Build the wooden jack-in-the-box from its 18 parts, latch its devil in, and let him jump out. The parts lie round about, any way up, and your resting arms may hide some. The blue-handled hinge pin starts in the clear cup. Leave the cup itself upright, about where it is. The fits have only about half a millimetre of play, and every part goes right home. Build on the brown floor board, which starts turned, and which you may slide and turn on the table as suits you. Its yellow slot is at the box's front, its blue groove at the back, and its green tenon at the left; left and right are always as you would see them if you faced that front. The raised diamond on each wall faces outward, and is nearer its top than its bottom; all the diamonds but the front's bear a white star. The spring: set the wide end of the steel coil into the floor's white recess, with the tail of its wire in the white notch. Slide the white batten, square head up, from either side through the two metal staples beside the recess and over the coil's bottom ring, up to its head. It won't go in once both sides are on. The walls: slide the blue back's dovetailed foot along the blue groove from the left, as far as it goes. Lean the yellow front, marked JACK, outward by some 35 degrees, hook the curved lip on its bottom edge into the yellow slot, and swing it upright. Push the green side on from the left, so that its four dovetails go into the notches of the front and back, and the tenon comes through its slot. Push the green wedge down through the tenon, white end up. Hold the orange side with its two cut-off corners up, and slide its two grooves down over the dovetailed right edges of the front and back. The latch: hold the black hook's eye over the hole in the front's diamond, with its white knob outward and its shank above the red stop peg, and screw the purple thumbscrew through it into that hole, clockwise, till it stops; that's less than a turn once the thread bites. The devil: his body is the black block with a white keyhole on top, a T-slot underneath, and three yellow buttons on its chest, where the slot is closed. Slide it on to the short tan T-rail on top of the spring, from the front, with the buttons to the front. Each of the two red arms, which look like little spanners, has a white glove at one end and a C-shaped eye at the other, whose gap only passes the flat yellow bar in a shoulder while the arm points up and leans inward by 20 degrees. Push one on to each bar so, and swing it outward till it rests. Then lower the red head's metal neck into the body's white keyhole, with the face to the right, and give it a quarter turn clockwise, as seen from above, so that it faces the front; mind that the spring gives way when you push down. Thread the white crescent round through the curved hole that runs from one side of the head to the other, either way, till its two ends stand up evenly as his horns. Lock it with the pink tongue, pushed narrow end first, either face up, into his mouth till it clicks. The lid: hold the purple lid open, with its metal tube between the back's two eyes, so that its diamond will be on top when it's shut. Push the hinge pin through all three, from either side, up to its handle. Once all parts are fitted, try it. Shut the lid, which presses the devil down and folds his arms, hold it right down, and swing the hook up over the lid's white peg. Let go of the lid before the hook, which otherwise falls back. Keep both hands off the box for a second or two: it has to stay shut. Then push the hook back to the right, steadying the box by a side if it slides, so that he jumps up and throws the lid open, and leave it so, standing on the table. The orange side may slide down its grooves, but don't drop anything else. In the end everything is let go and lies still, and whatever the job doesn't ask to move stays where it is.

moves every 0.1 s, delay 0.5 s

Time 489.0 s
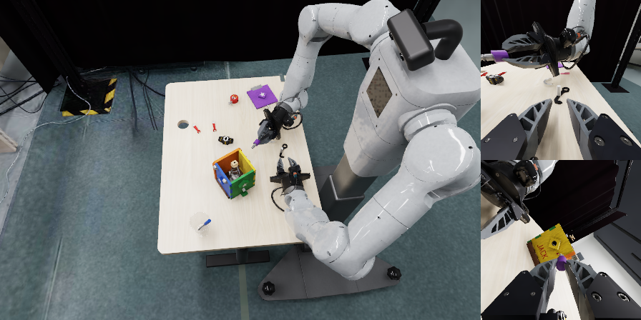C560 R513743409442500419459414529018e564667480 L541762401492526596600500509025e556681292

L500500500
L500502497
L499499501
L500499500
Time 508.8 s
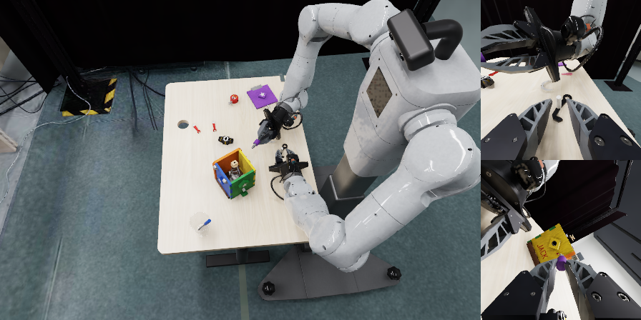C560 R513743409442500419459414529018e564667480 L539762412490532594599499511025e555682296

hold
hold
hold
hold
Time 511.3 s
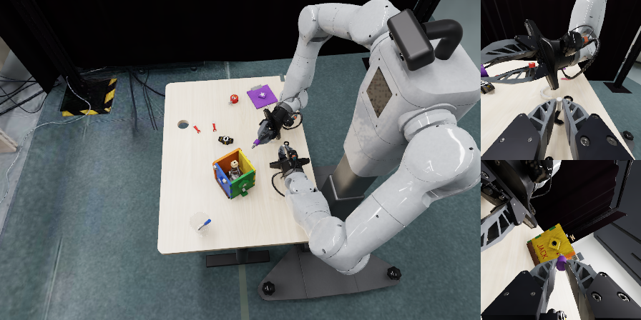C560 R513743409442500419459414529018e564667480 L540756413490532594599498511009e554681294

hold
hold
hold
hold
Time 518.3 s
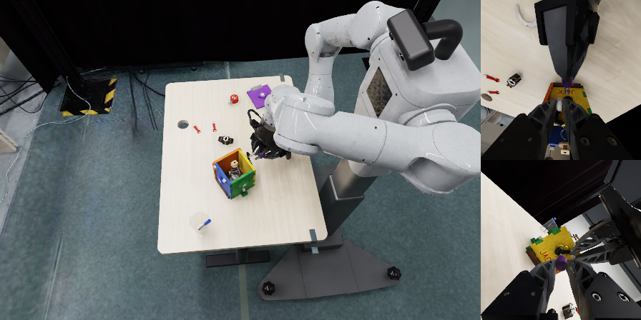C560 R518746396416501445472414542018e571679474 L509741394469595490553509416009e529626342

R497499499e506502501
R498500499e506501501
hold
hold
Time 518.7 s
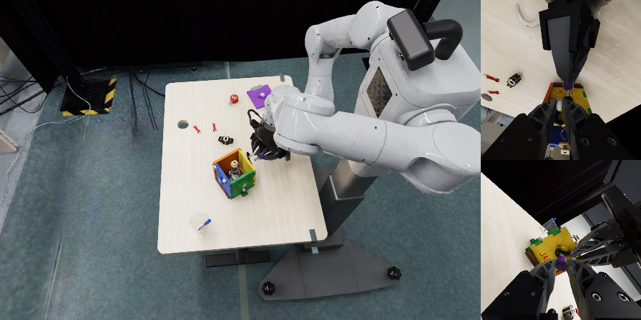C560 R517746394416500446472414542018e572680473 L509741394469595490553509416009e529626342

hold
hold
hold
hold
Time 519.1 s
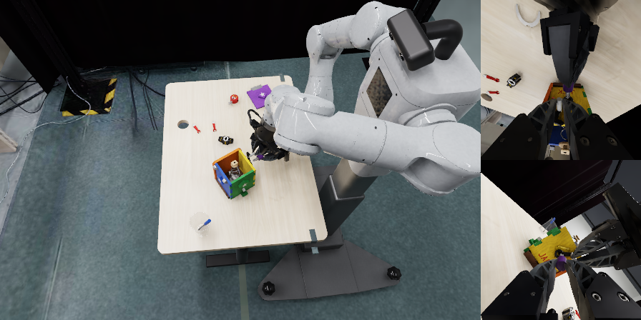C560 R516746394416500446473414542018e573680473 L509741394469595490553509416009e529626342

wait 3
R499500500 L499499500
R498500500 L499499501500501500492
R497501499 L500498501501502501492
R495501499 L500497501
R496500499 L500497500500501501492
R497500500 L499497501500501501492e498505493
R497500500 L499497501501502501492e498506492
R497500500
Re505501501
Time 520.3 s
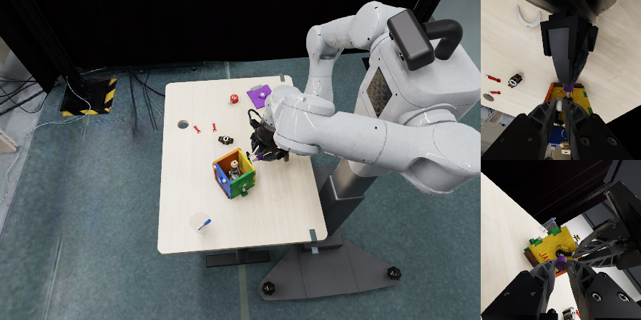C560 R516746394416500446472414542018e573681473 L509741394468594491552509415009e529626341

Re505501501
hold
hold
hold
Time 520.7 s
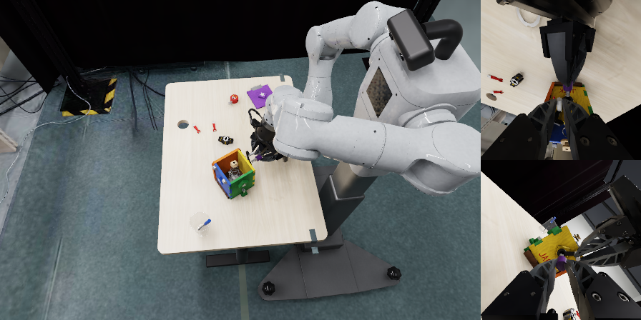C560 R515746394416500446472414542018e572681473 L509740394467594492551510414009e528627340

hold
hold
hold
hold
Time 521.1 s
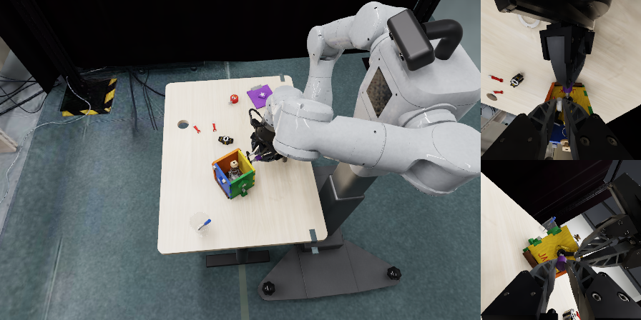C560 R514746393416500446473414542018e573681473 L509740394467594492550511414009e528627339

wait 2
R499500499
R498500499
R498500498
R497500498
R497499497
R497499497
R497499497
R497500497
R497500497
R496500497
R500500500
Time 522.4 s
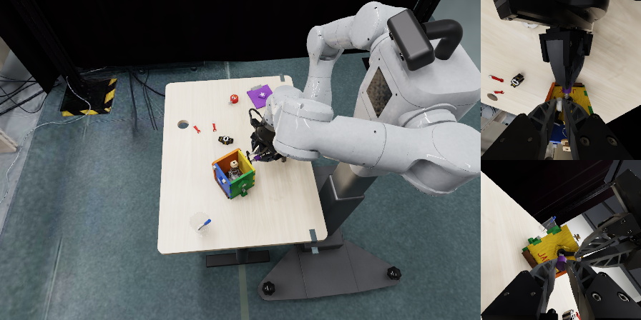C560 R513746393416500446473413542018e573681472 L509740394467594493550511414009e528627339

hold
hold
hold
hold
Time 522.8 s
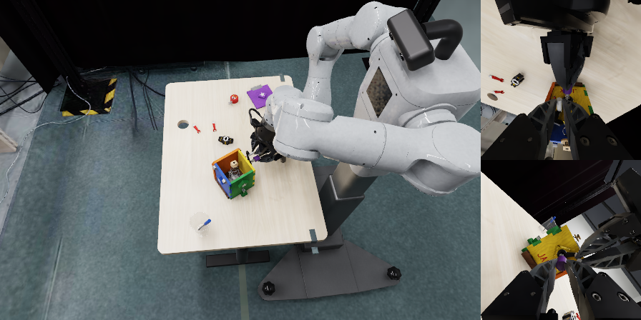C560 R513746393416500446473414542018e573681472 L509740394467594493550511414009e528627339

hold
hold
hold
hold
hold
hold
R500499499
R501499499
hold
hold
hold
hold
R499499499
R498499498
R498499498
R497499498
R497500498
R500500500
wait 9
R501500500
R501499500
R501499499
R501499499494500496490
R500499499488500491490
R499500500486500490490
R499500500486500491490 L497500499
R499500500486500491490 L497500499
R499500500485500490490 L497500499
R500500500485500490490 L498500499
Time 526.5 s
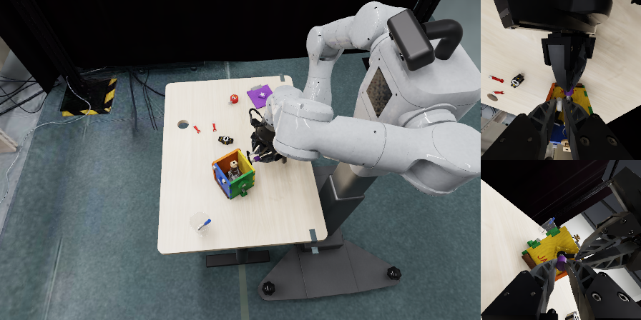C560 R513746392416500446469418547018e573681472 L509740395468594493550511414009e528627339

R500500500486500490490
R500501500486500490490
R500500500486500490490
R500500500486500491490
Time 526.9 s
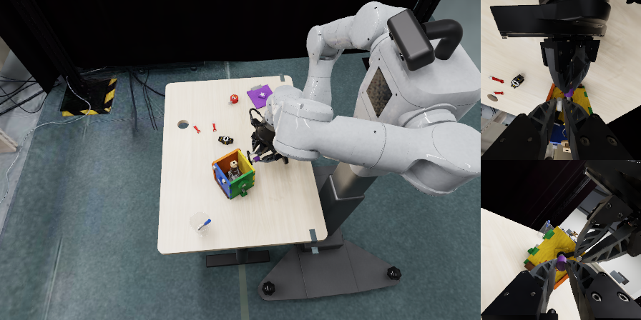C560 R513746392416500445458435564018e573681473 L509740395468594493550511414009e528627339

R500500500485500491490
R499501500485500490490
R499501499486500490490
R500500499486500491490
